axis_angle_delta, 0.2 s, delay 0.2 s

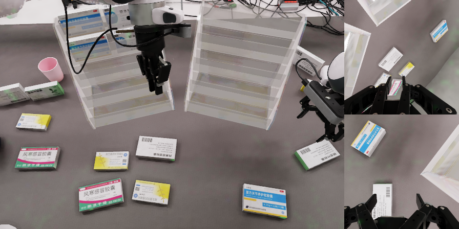R 329 -397 110, -12 23 -96, 93 37 -3, 88. L 396 68 247, -49 -3 -87, -69 -60 41, 28. Camera -23 2 799, 52 3 -86, 0 -100 -4

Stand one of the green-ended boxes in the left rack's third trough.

right position: -2.6 -5.9 -2.8; rotation: 0.30 -0.91 0.28 1.6
left position: -2.6 -1.0 -1.5; rotation: -0.61 0.25 -0.75 20.2; gripper: 2.8
